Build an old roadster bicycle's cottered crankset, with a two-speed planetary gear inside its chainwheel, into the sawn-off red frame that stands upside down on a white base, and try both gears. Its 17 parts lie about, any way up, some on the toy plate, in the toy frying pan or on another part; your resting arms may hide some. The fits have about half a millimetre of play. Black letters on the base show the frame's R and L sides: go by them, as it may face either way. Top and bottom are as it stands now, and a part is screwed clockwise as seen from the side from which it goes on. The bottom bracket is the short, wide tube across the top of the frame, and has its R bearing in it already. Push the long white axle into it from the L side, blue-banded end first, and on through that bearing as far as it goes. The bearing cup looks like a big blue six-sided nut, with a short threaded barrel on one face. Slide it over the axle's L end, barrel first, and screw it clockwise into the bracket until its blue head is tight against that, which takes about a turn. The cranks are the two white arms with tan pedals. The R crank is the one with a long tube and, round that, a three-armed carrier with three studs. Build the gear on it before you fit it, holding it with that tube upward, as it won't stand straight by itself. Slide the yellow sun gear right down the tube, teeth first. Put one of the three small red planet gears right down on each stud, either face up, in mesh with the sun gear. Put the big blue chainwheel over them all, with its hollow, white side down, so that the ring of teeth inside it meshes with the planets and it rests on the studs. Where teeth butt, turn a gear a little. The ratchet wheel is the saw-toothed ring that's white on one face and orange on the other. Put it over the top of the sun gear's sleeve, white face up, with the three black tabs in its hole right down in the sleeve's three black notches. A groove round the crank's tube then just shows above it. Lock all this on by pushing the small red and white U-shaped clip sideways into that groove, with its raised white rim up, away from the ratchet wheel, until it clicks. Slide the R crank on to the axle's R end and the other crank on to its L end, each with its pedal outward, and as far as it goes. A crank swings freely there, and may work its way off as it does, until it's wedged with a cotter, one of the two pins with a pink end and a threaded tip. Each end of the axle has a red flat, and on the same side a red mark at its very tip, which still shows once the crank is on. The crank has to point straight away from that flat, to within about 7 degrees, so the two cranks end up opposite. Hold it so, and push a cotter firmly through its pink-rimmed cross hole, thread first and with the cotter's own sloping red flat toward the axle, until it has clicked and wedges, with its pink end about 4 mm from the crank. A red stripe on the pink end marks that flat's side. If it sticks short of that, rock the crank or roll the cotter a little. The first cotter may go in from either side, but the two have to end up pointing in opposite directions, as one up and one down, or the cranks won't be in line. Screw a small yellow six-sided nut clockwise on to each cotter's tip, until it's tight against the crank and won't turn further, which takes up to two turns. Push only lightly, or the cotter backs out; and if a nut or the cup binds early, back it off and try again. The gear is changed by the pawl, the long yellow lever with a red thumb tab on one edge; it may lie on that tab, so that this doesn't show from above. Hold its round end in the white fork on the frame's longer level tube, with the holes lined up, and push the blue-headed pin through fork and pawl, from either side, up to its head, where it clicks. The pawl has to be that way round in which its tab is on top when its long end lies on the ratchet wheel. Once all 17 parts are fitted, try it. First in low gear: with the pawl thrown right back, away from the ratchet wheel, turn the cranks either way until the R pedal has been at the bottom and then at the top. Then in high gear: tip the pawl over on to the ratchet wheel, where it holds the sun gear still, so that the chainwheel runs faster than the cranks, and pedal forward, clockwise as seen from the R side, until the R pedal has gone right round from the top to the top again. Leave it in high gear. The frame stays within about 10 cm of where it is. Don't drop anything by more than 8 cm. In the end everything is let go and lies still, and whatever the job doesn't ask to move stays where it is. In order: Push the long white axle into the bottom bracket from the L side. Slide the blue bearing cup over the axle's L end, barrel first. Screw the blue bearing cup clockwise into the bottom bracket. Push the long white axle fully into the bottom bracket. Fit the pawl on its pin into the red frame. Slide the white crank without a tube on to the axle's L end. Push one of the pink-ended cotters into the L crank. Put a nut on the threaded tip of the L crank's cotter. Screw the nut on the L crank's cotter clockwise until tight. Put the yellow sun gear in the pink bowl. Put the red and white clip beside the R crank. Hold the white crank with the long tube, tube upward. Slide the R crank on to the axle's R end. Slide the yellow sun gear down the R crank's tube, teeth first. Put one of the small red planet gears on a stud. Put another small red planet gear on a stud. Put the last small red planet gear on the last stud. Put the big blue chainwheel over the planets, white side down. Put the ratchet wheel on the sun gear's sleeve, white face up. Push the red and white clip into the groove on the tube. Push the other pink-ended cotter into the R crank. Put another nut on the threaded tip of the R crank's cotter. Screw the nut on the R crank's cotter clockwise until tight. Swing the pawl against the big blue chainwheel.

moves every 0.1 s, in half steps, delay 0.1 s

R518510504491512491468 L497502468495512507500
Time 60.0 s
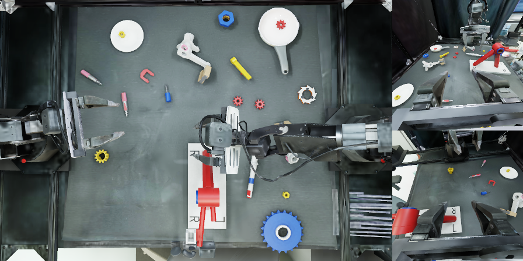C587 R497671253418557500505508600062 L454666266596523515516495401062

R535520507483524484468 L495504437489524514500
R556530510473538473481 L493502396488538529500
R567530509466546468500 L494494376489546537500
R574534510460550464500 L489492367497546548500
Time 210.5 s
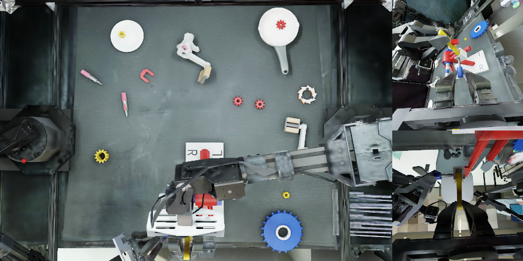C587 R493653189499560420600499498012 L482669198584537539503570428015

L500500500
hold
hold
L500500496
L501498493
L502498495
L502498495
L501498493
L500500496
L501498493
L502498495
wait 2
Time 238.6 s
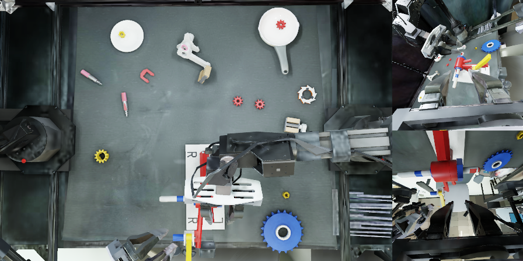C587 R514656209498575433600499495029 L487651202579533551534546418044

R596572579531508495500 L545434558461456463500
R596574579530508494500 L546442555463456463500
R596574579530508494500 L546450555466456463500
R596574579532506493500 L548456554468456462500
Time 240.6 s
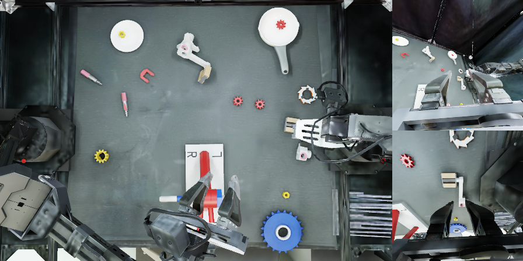C587 R576694253496600493599502484029 L512628237535532588581442489044

R504506503
hold
hold
hold
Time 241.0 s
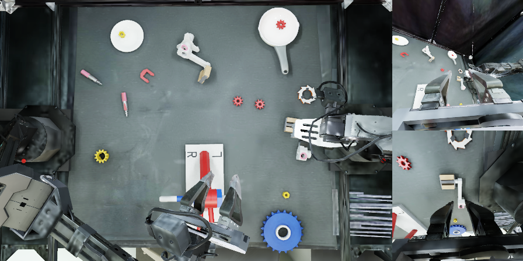C587 R576695253499600494599500483029 L512628237535532588581442489044

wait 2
R503520501498500496500
R502536499
R504542500498500496500
R503536496
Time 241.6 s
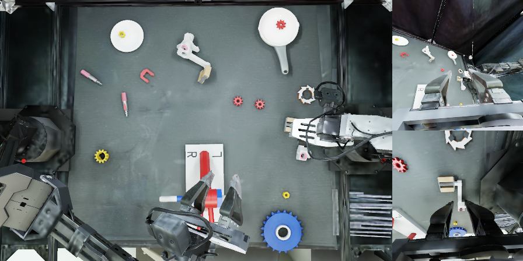C587 R577699253500600493598499482029 L512628237535532588581442489044

R501530497
R501524497
R503516496
R501514497
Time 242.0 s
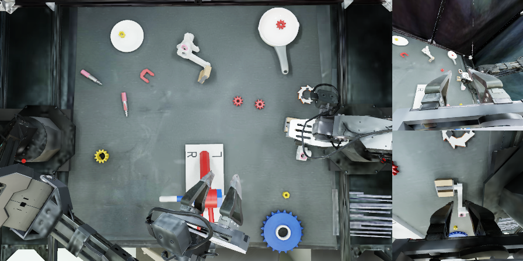C587 R577704253501600493598498481029 L512628237535532588581442489044

R501516497
R502518495
R502516495499498498500
R502512495
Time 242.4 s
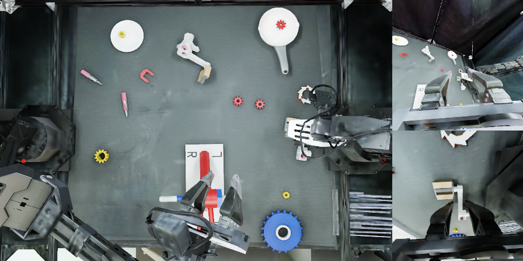C587 R577706253501600493598498481029 L512628237535532588581442489044

R501506497
R500502496
R500500496
R500500496
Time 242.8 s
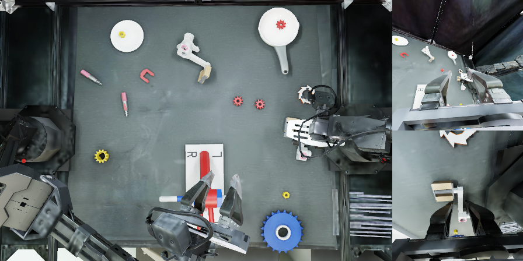C587 R577708253502600493598497481029 L512628237535532588581442489044

R500500496
R500500496
R500500496
R500500496
R500500496
R500500496
R500500496
R500500496498498501470
R500500496498498501470
R502498495498496501484
R500498496498498501490
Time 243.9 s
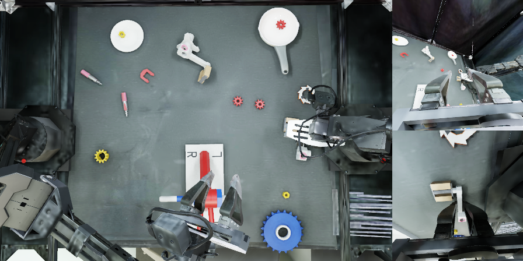C587 R577707253502600493598497481011 L512628237535532588581442489044

R500498496500498500490
R500498496500498500490
R500498496
hold
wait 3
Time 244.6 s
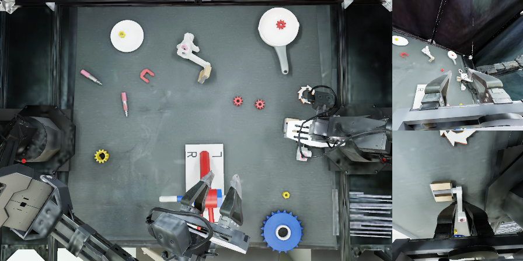C587 R577707253502600493598497482011 L512628237535532588581442489044

hold
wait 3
R500476500
R500452500
R496438500
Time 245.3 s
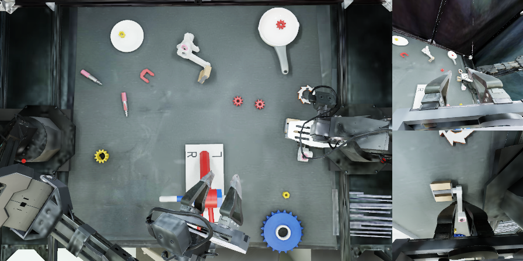C587 R578705253503600492598496482011 L512628237535532588581442489044

R492436502
R492458502
R490476503
R492490502
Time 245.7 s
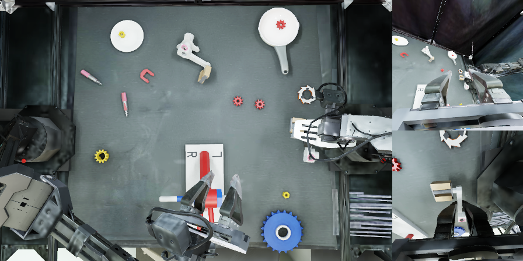C587 R579697252503600492598496482011 L512628237535532588581442489044

R490494503
R490494503
R490494503
R492496502
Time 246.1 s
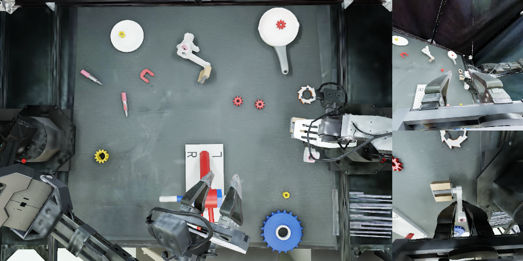C587 R578697253503600492598496482011 L512628237535532588581442489044

R496498500
hold
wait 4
R478480500495510507490 L501504497494500496500
R457462499489520514490 L501506497489500492500
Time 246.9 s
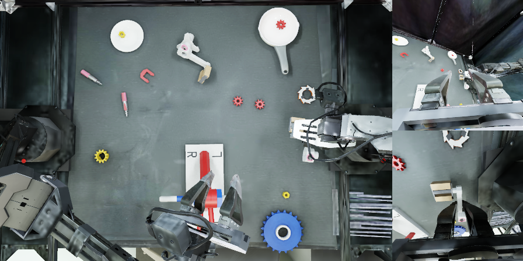C587 R577696252502600492598497482011 L512628237535532588581442489044

R432438498483532520490 L505510497481500485500
R419422498479540524490 L504508498476498483500
R411414496478544527490 L503508501470498481500
R407410497477546530490 L501506502469498478500
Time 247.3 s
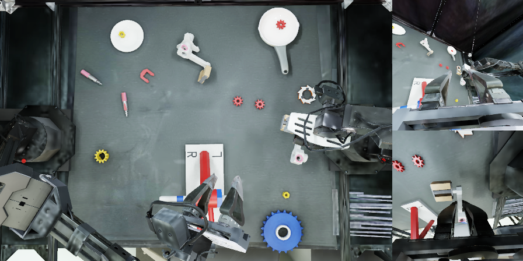C587 R565686252488598484593505464011 L514631236537539585576435497044

R407410497477546530490 L503506501466498477500
R405408498477546530490 L503508501466498477500
R403408499477544530490 L504510500466498477500
R405408498477544530490 L504510504469498478500
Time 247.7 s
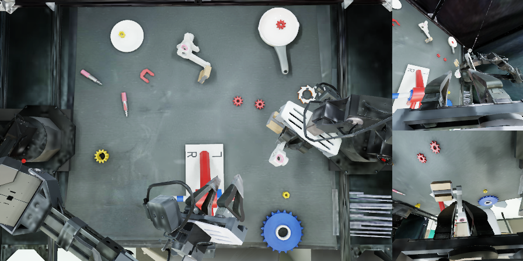C587 R549671250467592477578513439011 L515634235542549576565425512044

R406408500479544529490 L508516512474500484500
R407408497479542529490 L513518521480500488500
R424422496484532526490 L513518525487500493500
R439436495487524522490 L510516524494500496500
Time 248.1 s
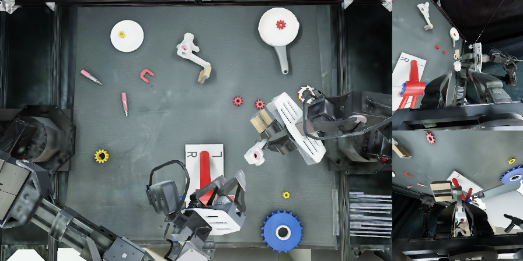C587 R533657250447582478556514418011 L518637237547555569558422523044

R463460498492514515490 L504506516
R482478500497506508490 L497498508
R494486501 L495496503
R497490499 L494494501
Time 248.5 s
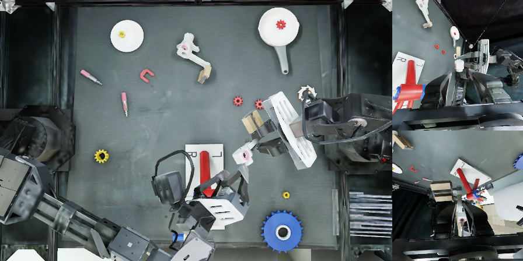C587 R527652250440578479548514413011 L519639239547556568557422524044

R497490499 L495494503
R497490499 L495494503
R497490499 L496494500
R500494500
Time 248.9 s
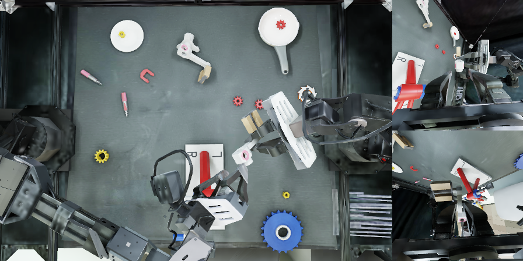C587 R527651250440577479548514413011 L519639239547556568557421525044

R500494500
hold
hold
hold
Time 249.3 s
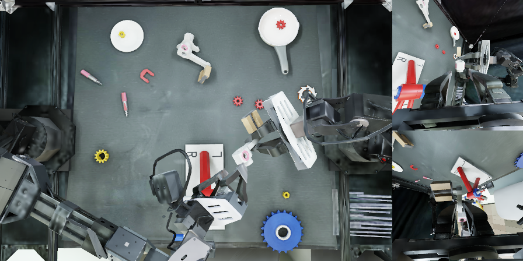C587 R527650250439577479548514413011 L518638239548556568557421525044

hold
L508508512501502502500
L515516521501502506500
L519518529501502506500
L518520527
L517520521502502504500
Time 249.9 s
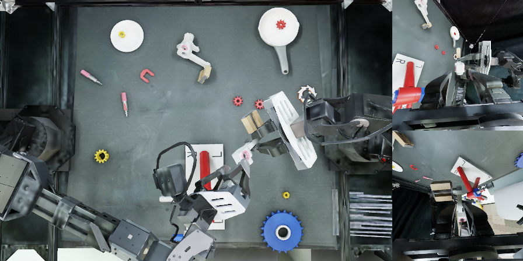C587 R527650250439577479548514413011 L520639242548557567558422525044

L514522511503504505500
L512522505503502505500
L511524508
L512524510
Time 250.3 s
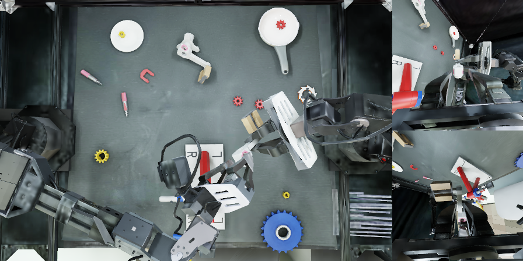C587 R527650250439577479548514413011 L522640244548557567558422524044

L513524512
L510524511
L509522509
L506520504
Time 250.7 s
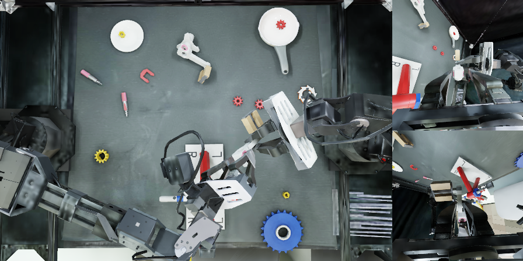C587 R527650250439577479548514413011 L523641246548557567558422524044

L505518502
L504520500
L504516503503502505460
L503514501502502504460
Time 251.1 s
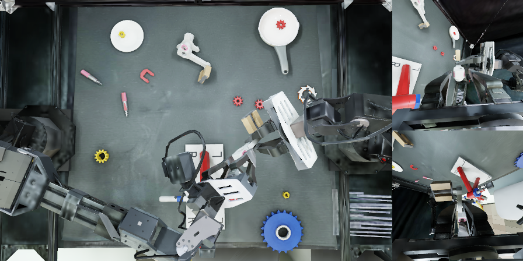C587 R527650250439577479548514413011 L523642246548557567559423524037

L503508501501500502471
L504504503502500499472
L502504504500500500472
L502504504500500500472
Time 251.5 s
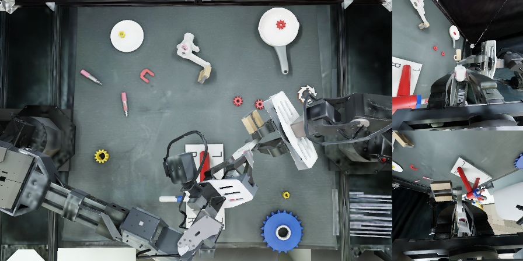C587 R527650250440577479548515413011 L523643246548557567560423523029

L502504504
hold
L501506502
L501504502
L501504502
L501504502
L502502504
hold
R497500499498502501517
R497500499498502501517
R499500498498500501513
R502504499
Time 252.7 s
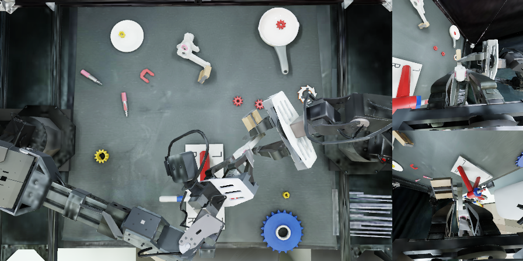C587 R527650250438576479547514413026 L524644246547557567560423523029

R502504499 L499496498
R503506501 L498498496
R503506501 L498496496
R517486507 L496496497
R532466511 L498496496
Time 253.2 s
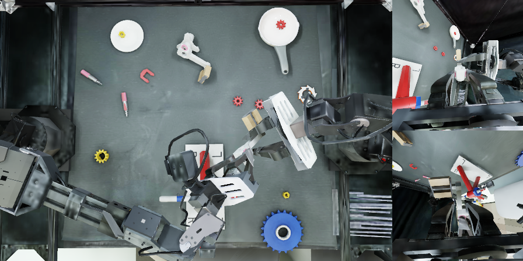C587 R527650249439576479548514413026 L524644247547557567560423523029

R538452517 L498496496
R536450518 L500496500
R524466512
R511482508 L501496497
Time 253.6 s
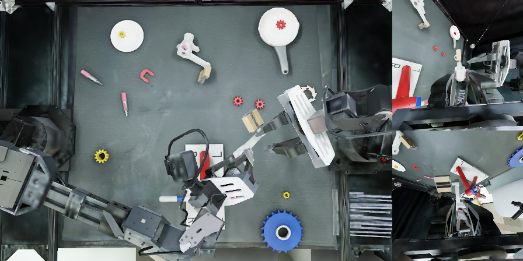C587 R533643251439577479548513413026 L524644247547557567560423523029

R502492504
R497496504
R499496503
R499496503
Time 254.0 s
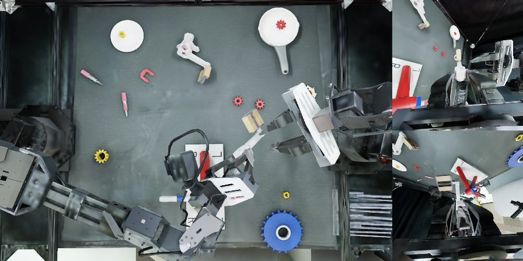C587 R534642252439577479548514413026 L524644246547557567560423523029

hold
hold
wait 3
R530494503512496505500 L499492476497512508490
R560486503522490509500 L501486448493526517490
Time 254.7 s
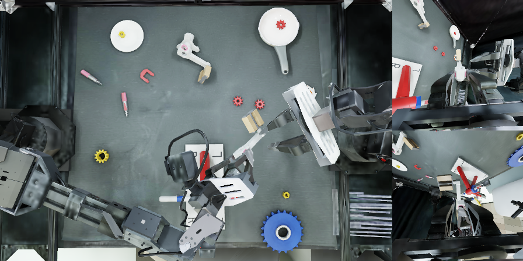C587 R534641252439576479548515413026 L524644246547557567561424522029

R597486502540480513500 L502482423489542528490
R617494502552472514500 L503482409485552532490
R620498498559466515535 L504490411486558534490
R614504492563462513535 L508500418488560533490
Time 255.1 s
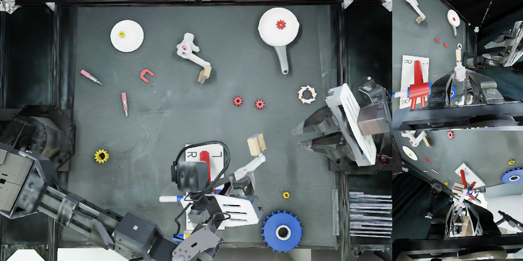C587 R551636253432573490555541428032 L523641234552569551577437507029

R600510485562456512522 L511514425491562531490
R589512480559450511500 L512516431490564530490
R573518481555448506500 L515522441491564527490
R563518482553446503500 L517526453492564524490
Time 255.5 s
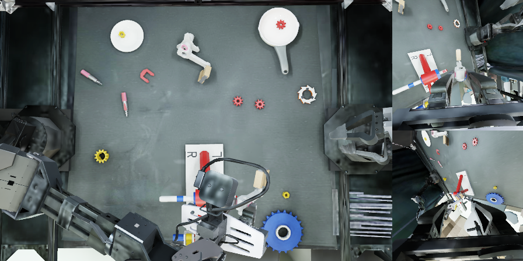C587 R569634251426567497564569465060 L524641220553581526584452476029

R549522478549440500500 L518532464493564521490
R541526475546438497500 L518536469492566520490
R532528475545434495500 L520542477490566516490
R525528474545434495500 L520546481489566514490
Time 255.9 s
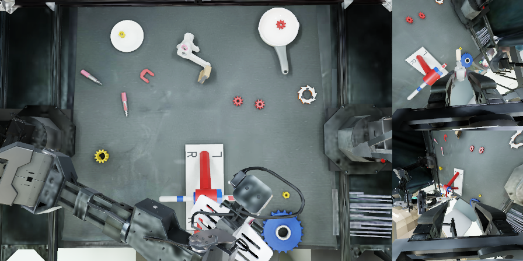C587 R578636247426567490566574510060 L526646213548588503572462442029

R516530474546432493500 L522550491487566511490
R510532475546436493500 L524554495487566509490
R503534470548436489500 L526562507485566505490
R495534469550438488500 L526566512481566503490
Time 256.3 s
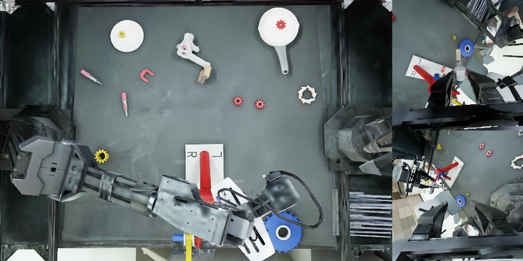C587 R582639242433572479553565554060 L529655211538591480544464418029

R491534469555442488500 L525576523477562498490
R487532466555442488500 L526582534473558496490
R482532460560442490500 L512572528478538496490
R474532466562454489500 L494568519485518501490
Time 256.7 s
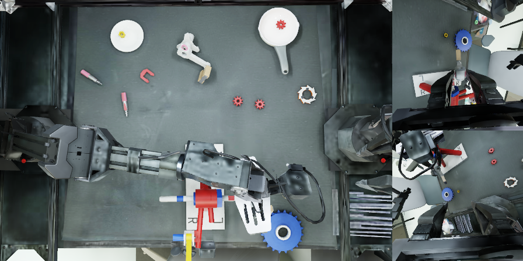C587 R581644237446582481530540587060 L533667216527587459508456411029

R471534461566454489500 L491536504489504501490
R467534461569458490500 L496498493492500497490
R461536462571462489500 L498478492494500496490
R457536459572464488500 L498476492494500496490
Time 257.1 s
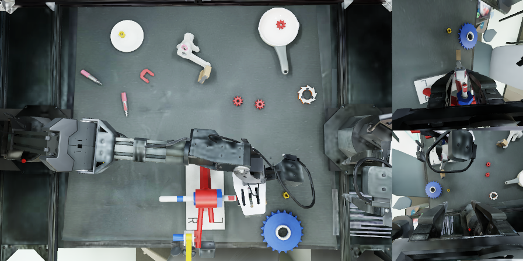C587 R576649231454589501505502600060 L532676218523586455505453412028

R452538457572468488500 L499480494494500496490
R448540454572472488500 L499480494494500496490
R437542451572474488500 L502486495
R432544449574474487500 L501492497
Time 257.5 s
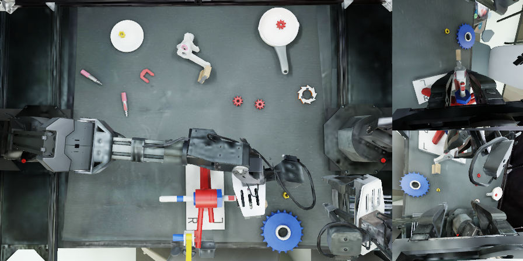C587 R568656223460586531484460590060 L531675217524585454505451413028

R419546446571478489500 L501494497
R412548441568480488500
R420542448550486493500
R429534462536494495500 L502496504
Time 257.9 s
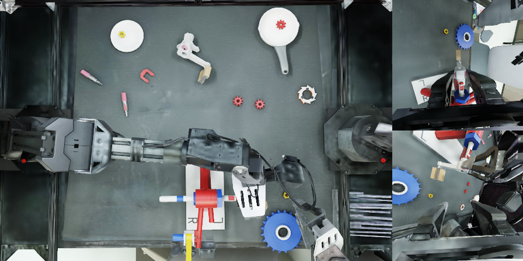C587 R554665213461570559467429562060 L531674217524585453505450413028

R457514481518500500500
R478500496506502504500
R494492501
R496492502
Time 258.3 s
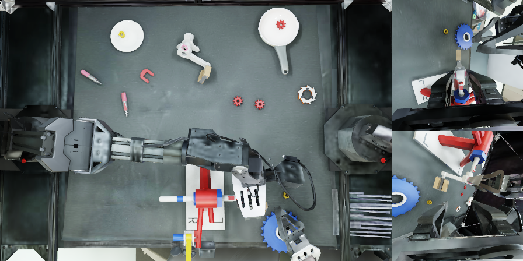C587 R548669209462564566464424553060 L531674217525585453504450413028

R496492502
R496492502
R499494503
R500494500
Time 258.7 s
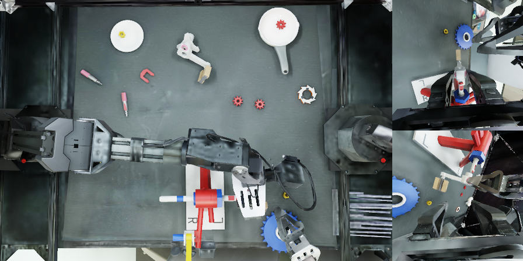C587 R547669209461564567464423553060 L531674217525585453504450413028

R500494500
R501494502
hold
hold
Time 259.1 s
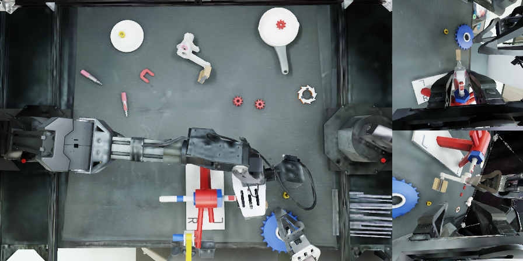C587 R547668209461564567465423553060 L532674217525585453505450413028

hold
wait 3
L499498498500504500490
L499492498
L497492499500504500490
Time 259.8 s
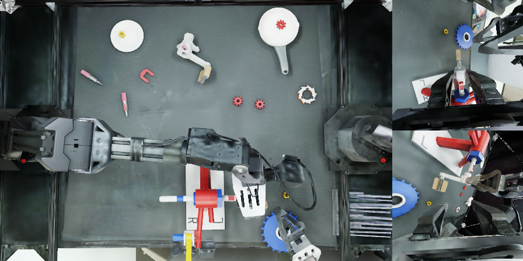C587 R547668209461564566466423554060 L531673217524585453504450413028

L495498498
L497502499
hold
L497502499
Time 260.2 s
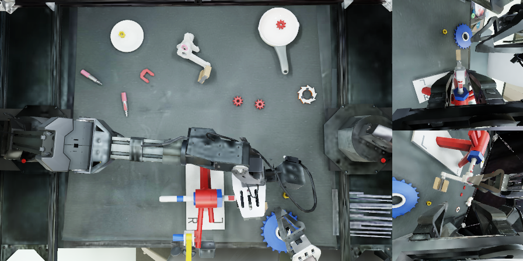C587 R547668209461564566466423554060 L531672217524585452502450413028

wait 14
L497502499500502500490
L496502500
L492502502
L491498500
L489500501
L489498501
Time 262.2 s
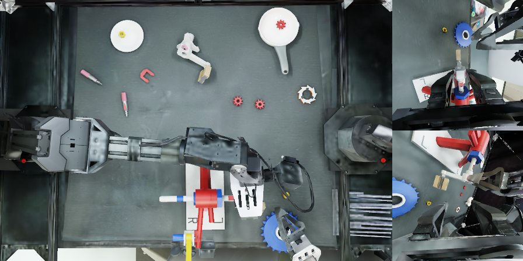C587 R547668209461564566466423554060 L530673217523585452502450413028

L487500500
L485502501
L487500500
L487502500
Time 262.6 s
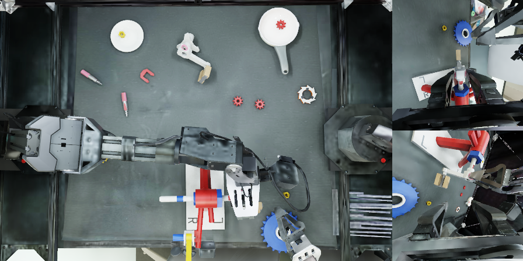C587 R547668209461564566466423554060 L528672217523585452502450413028

L484502499
L486502498
L486502498
L483502497
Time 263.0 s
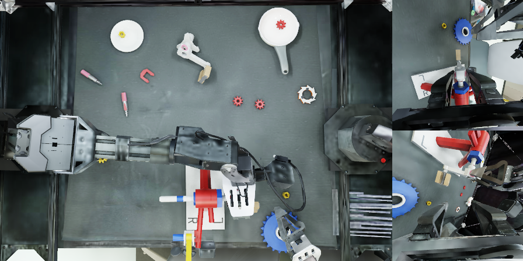C587 R547668209461564566466423554060 L525672217524584452502450413028

L487502500
L486502498
L483502497
L486504498
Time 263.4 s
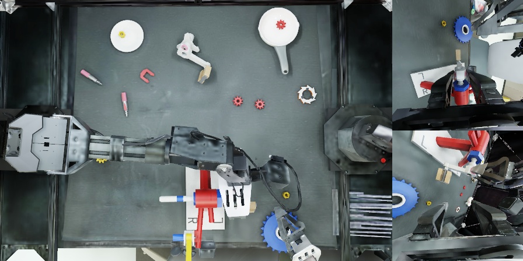C587 R547668209461564566466423554060 L523672217524584452502450413028

L486504498
L484502499
L486502498
L493502499
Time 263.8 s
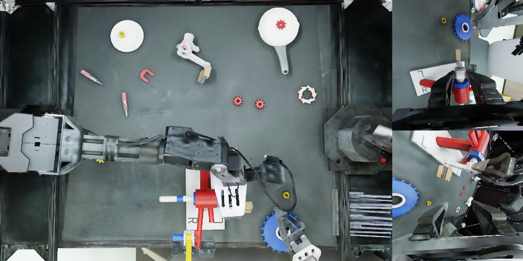C587 R547668209461564566466423554060 L521672217524584452502450413028

L497502499
hold
hold
L497506499
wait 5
L497502499509502500490
